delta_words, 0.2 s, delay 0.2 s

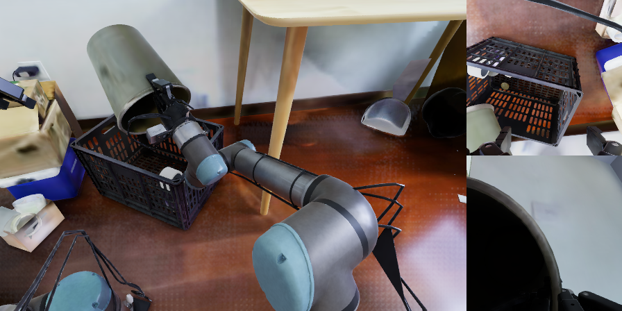R -220 297 631, -55 -47 69, 30 -88 -36, 5. L -532 326 542, 25 84 47, -96 17 22, 88. Camera 850, 0 67 74, 100 0 0

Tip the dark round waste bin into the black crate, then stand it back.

R right 0 tipaway 0 close 5 L right 0
